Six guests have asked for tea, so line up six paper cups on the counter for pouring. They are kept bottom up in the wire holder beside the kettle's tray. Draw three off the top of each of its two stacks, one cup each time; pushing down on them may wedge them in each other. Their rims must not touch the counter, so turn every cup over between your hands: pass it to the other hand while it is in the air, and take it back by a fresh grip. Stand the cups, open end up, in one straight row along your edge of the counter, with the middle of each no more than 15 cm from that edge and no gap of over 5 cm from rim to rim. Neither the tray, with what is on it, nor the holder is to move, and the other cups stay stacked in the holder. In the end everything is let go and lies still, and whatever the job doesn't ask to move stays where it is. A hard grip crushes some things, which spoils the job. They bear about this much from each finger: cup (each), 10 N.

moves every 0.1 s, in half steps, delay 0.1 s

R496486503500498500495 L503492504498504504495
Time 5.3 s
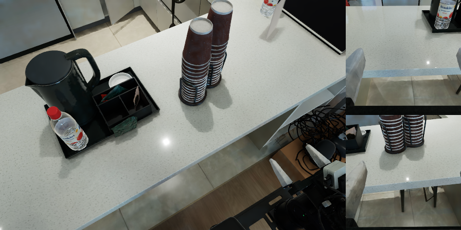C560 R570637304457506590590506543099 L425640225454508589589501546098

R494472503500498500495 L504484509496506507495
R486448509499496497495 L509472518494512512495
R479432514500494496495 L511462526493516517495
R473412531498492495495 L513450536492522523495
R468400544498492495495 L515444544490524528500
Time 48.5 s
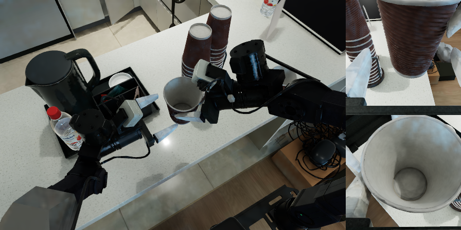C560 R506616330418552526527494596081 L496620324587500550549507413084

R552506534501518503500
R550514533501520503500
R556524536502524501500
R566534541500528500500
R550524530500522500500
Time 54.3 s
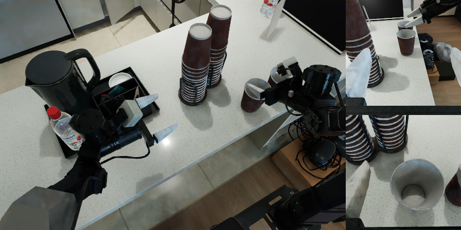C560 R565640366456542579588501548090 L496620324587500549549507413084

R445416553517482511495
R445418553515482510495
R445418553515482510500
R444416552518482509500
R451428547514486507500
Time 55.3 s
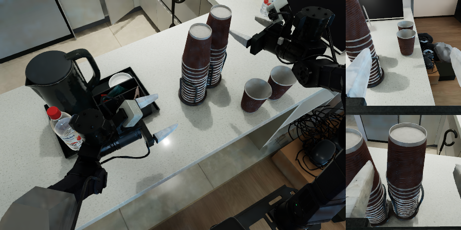C560 R546608386436517575576499565083 L496620324587500549549507413084

R494502499
R494502499
R494502499
R495502497
hold
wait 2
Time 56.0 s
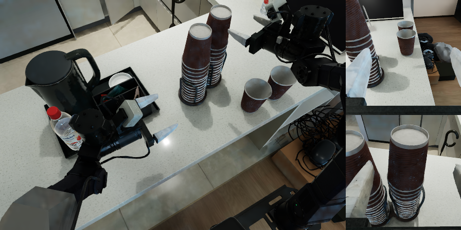C560 R545608386435517574575499566083 L496620324587500549549507413084

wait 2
R489504512
R477510522499498502500
R462518539
R455522551
R468514535
R473510531500500500500
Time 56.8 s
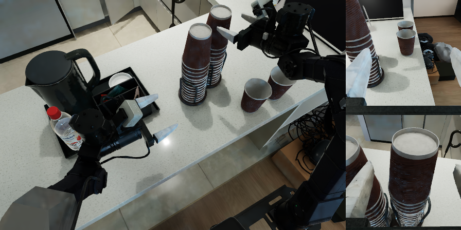C560 R537612393434518573574500567083 L496620324587500549549507413084

R474506534
R471506534500500500495
R475512530498500499495
R487506520500502500495
R491502513503502499495
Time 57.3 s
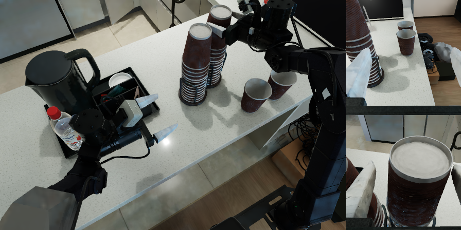C560 R531614399434518573574501567078 L496620324587500549549507413084

R498500508501502498495
R500498504500500500495
R501498503500500500495
R504500502501502498495
R504500502501502498495
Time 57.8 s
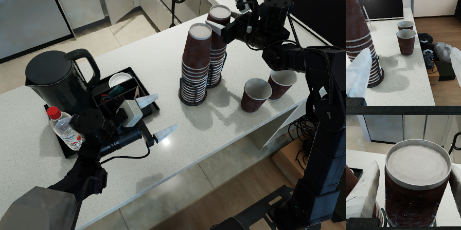C560 R530614400434518573574501567070 L496620324587500549549507413084

R502500501500500500495
R502502501500500500495
hold
hold
hold
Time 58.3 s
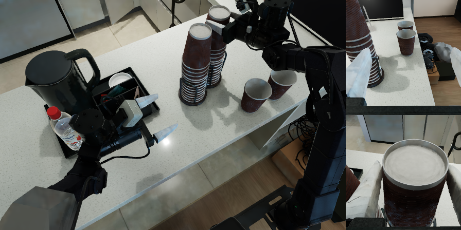C560 R530614400434518573574501567066 L496620324587500549549507413084

R500490500
R502482501
R502454501
R502430501
R502400501
R502386501506500501500
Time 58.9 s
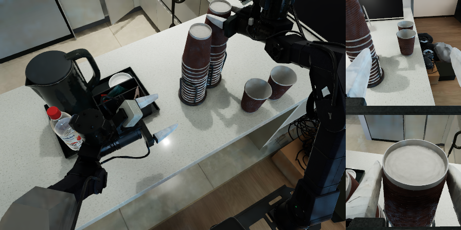C560 R530604401434520572574502567066 L496620324587500549549507413084

R500386500
R503392499
R502416501
R501440503
R503470504
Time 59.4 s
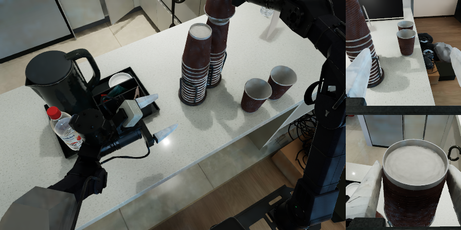C560 R530583401434519573574501567066 L496620324587500549549507413084

R501488503
R502498501
hold
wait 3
R496498487500496500500 L500500500523500512500
R491498473500494500500 L500500500543500525500
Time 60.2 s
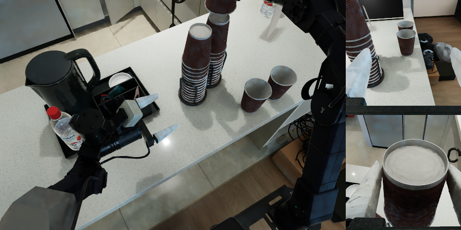C560 R530582401433518572574501568066 L496620324587500549549510414084

R481496450500488500500 L499500502570500539500
R472494432502482501500 L499498502590500549500
R466494422502480501500 L499500502580500546500
R466496422500480500500 L500502500566500539500
R468498423500480500500 L500500500563500535500
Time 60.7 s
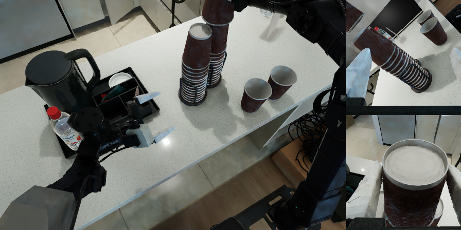C560 R526581388426518565566501575066 L496620324587500549533575443084

R479498449502488501500 L500500500539500520500
R478498448500488500500 L499500502538500522500
R473500439500484500500 L499500502554500530500
R465500423500480500500 L499498502561500534500
R479498446500488500500 L502500501538500522500
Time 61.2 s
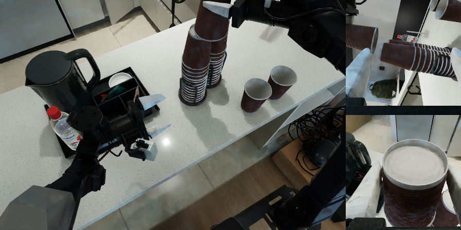C560 R520581372417519553554501584066 L496620324587499550506599491084

R479498446500486500500 L502500501538500522500
R474502437500484500500 L502500501554500530500
R467506424498480499500 L500500500563500535500
R479500446500486500500 L500500500536500521500
R482516452490486497500 L500498500540500523500
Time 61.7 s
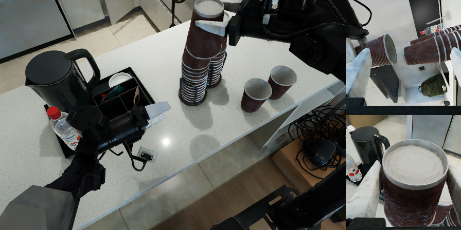C560 R515581360412519544545501589066 L496620324587500550484594529084

R479538449483484493500 L500498500563500535500
R477544445481482493500 L502496501563500535500
R481552454477484492500 L502496501551500529500
R485560459473484491500 L503496499545500526500
R490550472478488491500 L504496497530500516500
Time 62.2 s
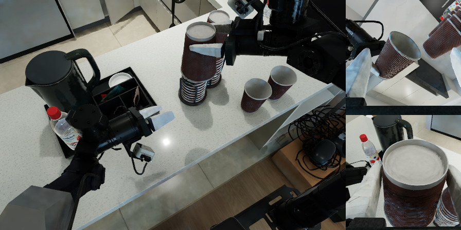C560 R511591348408530527532514594066 L496621324587500550460559570084

R489552474478490491500 L504496497511500506500
R485562468474486489500
R487552473478488491500
R484554474478488491500
R482558466473486491500
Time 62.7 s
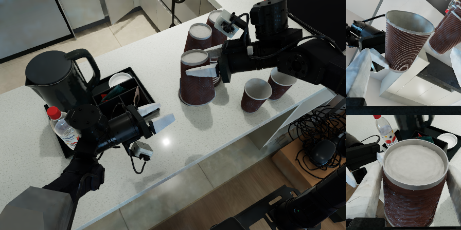C560 R509602343409539514526527593066 L496620324587500550459555573084

R483550468478488491500
R467542467484492492500
R451530459487494495500
R447528454488492496500
R462522469493494496500
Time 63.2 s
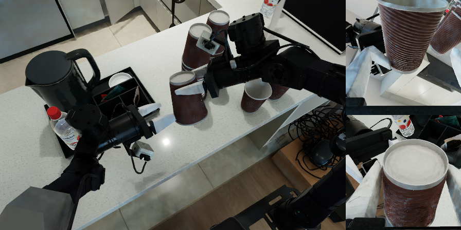C560 R502612335411545501521540589066 L496620324587500550459555573084

R468514479 L500500500500500500496
R467504481
R468500479
R473502483
R480502487
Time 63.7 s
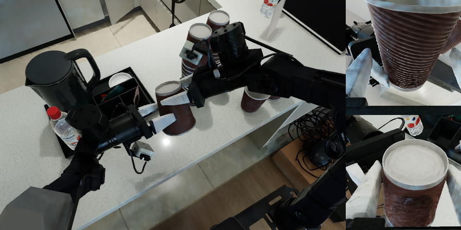C560 R494613330412547498520541589066 L496620324587500550459555573083

R482502491
R483502489
R482502491
R483502489
R486502493
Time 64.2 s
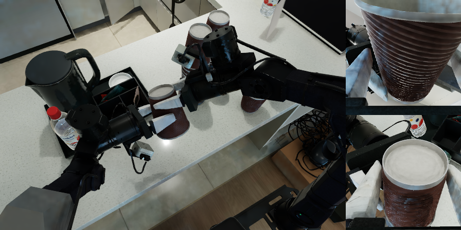C560 R490614328412547498520542589066 L496620324587500550459555573083

R491500495
R496500498
hold
hold
hold
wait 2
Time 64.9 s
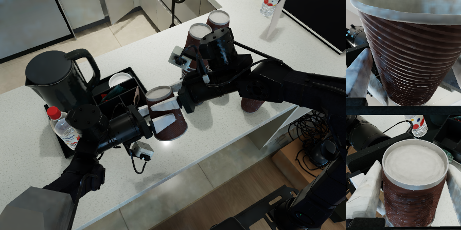C560 R489614327412547498520542589066 L496620324587500550459555573083

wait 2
L500500500500500500495
L500500500500500500495
L500500500500500500495
L499500502500500500495
L500500500500500500495
L500502500500500500495
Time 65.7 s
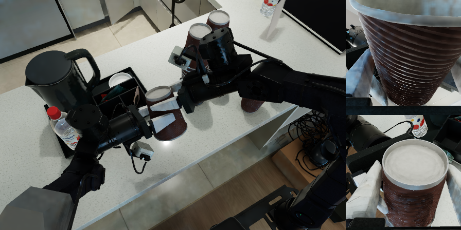C560 R489614327412547498520542589066 L496620324587500550459555573077

L500502500500500500495
L500500500500500500495
hold
hold
L500500500500500500508
R500500500500500500519
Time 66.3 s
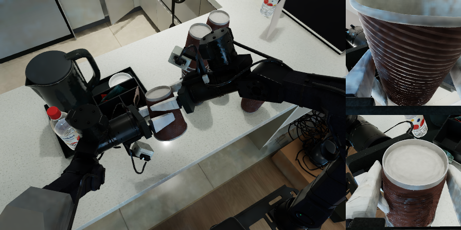C560 R489614327412547498520542589066 L496620324587500550459555573075

R503498499500500500519
R516488499504500500512
R527480500508498497500
R538470500514498498515 L500500500480500487500
R541464503516500499515 L500500500460500477500
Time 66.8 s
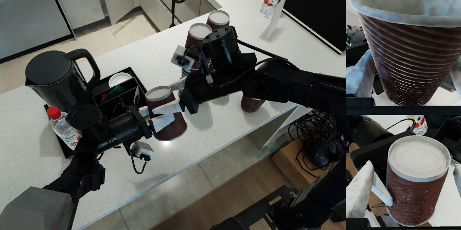C560 R492612326412548498519538590087 L496620324587500550460558571075

R540466496522498498509 L500500500432500462500
R536470492527496496500 L497502501410500448500
R523484494517498498500 L497504501444500469500
R519488490520500497500 L499504502446500470500
R520492488525498495500 L499502502427500458500
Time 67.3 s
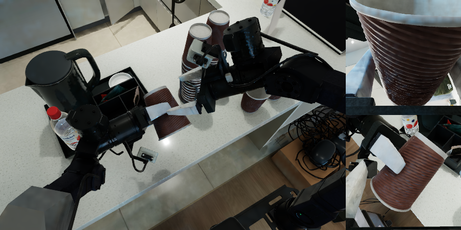C560 R499606325413549505518521596098 L496620324587500550486595526075

R516492486520496497500 L497502501446500470500
R513494484517496498500 L497504501446500470500
R510500485516498495500 L497502501434500463500
R508500484516498495500 L497504501439500466500
R508496484517496498500 L497504501429500459500
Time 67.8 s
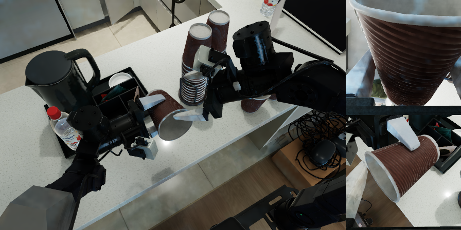C560 R502604323415551513517504598098 L496619324587500550518594470075

R508498484517496498500 L497502501413500450500
R506500489511498497500 L500502500444500469500
R503498490508498497500 L500502500442500468500
R504500493510498498500 L500502500415500451500
R504500493507498499500 L500502500426500457500
